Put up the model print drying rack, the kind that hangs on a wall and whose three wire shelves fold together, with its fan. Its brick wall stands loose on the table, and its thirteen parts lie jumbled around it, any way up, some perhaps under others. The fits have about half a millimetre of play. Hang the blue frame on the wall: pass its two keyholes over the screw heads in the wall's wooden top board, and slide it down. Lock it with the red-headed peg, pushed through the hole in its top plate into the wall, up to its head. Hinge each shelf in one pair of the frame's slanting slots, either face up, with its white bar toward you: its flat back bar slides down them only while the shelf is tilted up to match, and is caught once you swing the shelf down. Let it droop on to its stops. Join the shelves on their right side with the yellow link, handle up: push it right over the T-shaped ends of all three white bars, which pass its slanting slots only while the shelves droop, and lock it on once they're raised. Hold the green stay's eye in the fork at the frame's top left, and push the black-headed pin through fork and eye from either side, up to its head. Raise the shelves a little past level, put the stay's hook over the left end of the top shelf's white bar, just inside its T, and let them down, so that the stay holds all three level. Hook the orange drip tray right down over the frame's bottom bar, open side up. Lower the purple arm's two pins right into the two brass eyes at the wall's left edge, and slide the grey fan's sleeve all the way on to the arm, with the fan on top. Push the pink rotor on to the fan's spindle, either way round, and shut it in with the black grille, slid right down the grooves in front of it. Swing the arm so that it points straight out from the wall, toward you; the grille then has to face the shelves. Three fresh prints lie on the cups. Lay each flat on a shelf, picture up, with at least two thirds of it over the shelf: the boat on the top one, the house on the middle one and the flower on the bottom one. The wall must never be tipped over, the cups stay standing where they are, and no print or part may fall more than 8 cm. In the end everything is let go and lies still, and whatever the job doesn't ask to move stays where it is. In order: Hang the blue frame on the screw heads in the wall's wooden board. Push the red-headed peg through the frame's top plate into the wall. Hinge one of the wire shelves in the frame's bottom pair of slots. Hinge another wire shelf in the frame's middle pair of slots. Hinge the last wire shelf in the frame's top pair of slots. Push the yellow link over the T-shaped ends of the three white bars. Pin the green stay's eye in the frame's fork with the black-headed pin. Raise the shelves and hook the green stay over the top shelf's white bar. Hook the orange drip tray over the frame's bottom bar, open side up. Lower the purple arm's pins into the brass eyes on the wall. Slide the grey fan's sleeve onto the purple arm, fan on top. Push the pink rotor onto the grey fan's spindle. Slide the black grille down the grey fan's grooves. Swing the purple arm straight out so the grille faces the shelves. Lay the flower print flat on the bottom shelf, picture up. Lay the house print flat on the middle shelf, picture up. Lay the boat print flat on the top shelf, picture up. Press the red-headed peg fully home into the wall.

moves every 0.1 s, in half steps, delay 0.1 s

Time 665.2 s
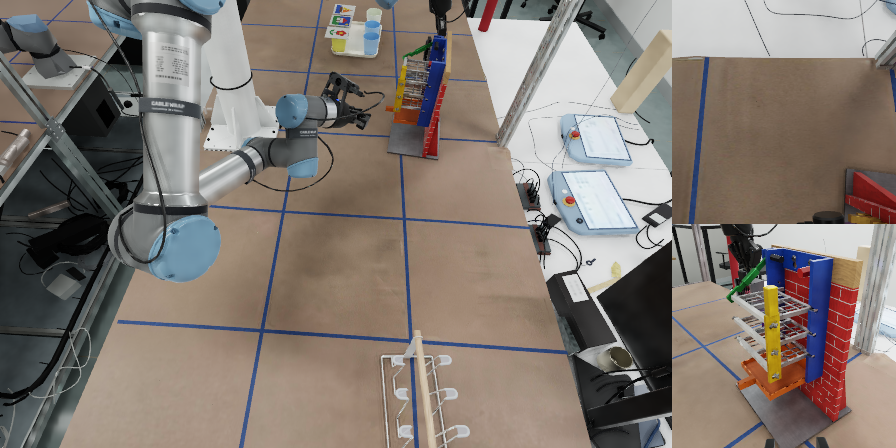C555 R523679468562550561570500429032 L597684574526597498493500400002

L430502502
L429502494
L430502490
L431502482
L433502477
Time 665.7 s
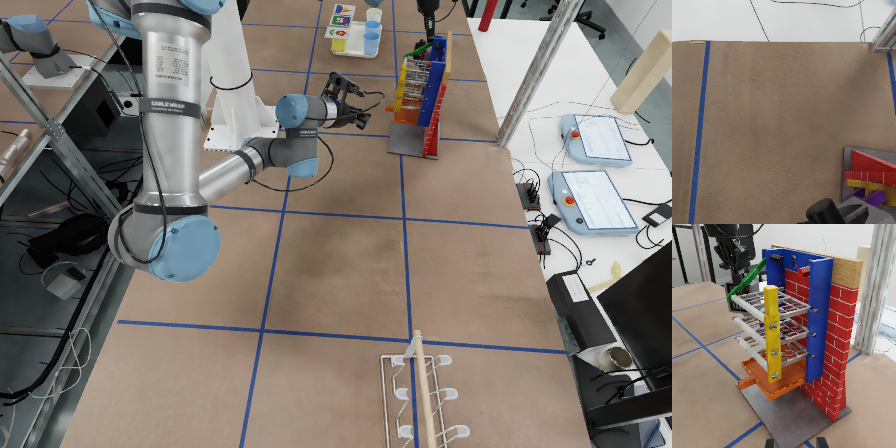C555 R523679468562550561570500429032 L587684574526597498493500400002

L436502469
L438502465
L443502460
L449502458
L457502459
